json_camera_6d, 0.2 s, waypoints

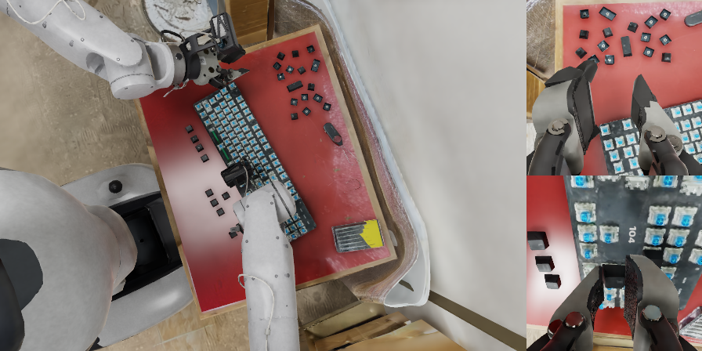R 7 78 997, 1 6 100, 85 -52 2, 14. L -48 -238 875, 79 -18 58, 28 96 -8, 23. Camera 1068, 0 -7 -100
{"right": {"position": [0.007, 0.078, 0.997], "rotation": [-0.519, -0.853, 0.058, 0.855, -0.519, 0.025], "gripper": 0.014}, "left": {"position": [-0.048, -0.238, 0.875], "rotation": [0.545, -0.227, -0.807, 0.281, 0.956, -0.079], "gripper": 0.023}}

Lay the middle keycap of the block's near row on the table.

{"right": {"position": [-0.026, 0.119, 0.996], "rotation": [-0.521, -0.851, 0.059, 0.853, -0.521, 0.029], "gripper": 0.000}, "left": {"position": [-0.048, -0.238, 0.875], "rotation": [0.545, -0.227, -0.807, 0.281, 0.956, -0.079], "gripper": 0.023}}
